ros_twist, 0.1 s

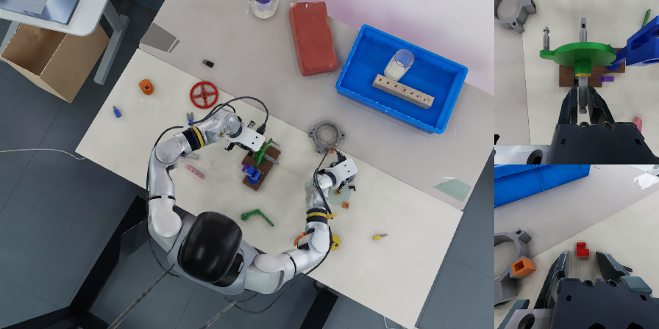R 403 -266 10, 66 -48 -58, -59 -81 -1, 41. L 327 40 80, -5 -48 -88, -99 13 -2, 12. Camera 49 -72 1468, 16 7 -98, 40 -91 0

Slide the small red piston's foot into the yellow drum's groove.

right_twist: {linear: {x: -0.004, y: -0.002, z: 0.001}, angular: {x: 0.03, y: -0.04, z: 0.00}}
right_gripper: {position: 0.000}
left_twist: {linear: {x: 0.000, y: 0.000, z: 0.000}, angular: {x: 0.00, y: 0.00, z: 0.00}}
left_gripper: {position: 0.000}
